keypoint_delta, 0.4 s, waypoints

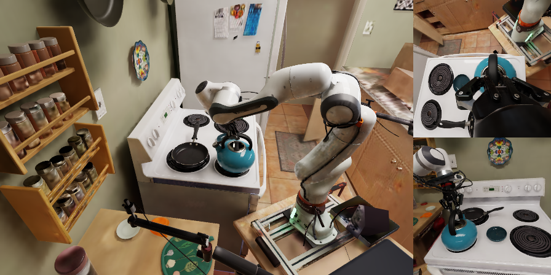R 154 650 939, 52 84 19, -8 26 -96, 29. Camera 847, 0 58 82, 100 0 0

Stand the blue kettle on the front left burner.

R489505494496507479501494523
